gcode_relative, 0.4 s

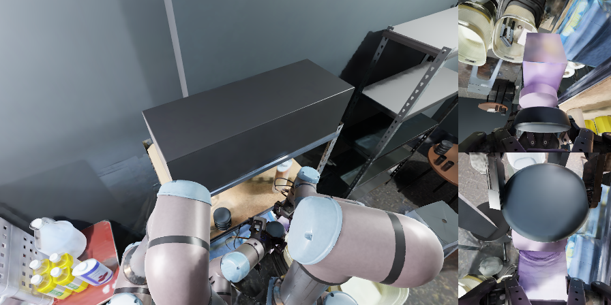R 354 -230 9, -18 18 -97, 71 71 0, 55. L 302 -180 83, 61 -58 -54, 69 73 0, 72. Camera -80 -4 989, 66 1 -75, -1 -100 -2

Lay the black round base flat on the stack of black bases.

T1 G91 G1 X19.5 Y-106.8 Z-70.3 A0.1 B-1.0 C-14.8 S14.1
T2 G91 G1 X0.0 Y0.0 Z0.0 A0.0 B0.0 C0.0 S32.5
